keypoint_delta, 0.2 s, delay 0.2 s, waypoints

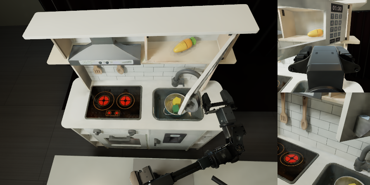R 209 465 248, -16 -11 98, 99 1 16, 50. Camera 797, -6 86 50, 100 7 0

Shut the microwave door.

R502496503490499496498497502
